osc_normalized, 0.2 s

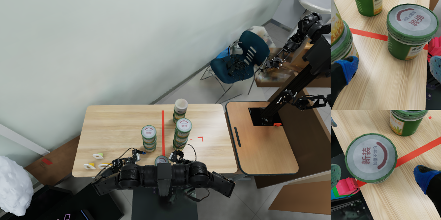R 153 -36 139, 37 69 -63, 88 -48 -1, 93. L 171 113 101, 22 -89 -40, -97 -25 2, 94. Camera -153 18 1322, 51 -3 -86, -3 -100 2

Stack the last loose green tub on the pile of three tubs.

[-0.082, -0.071, -0.192, -0.097, 0.028, 0.037, -1.00, -0.099, -0.110, -0.234, -0.147, -0.078, -0.110, -1.00]
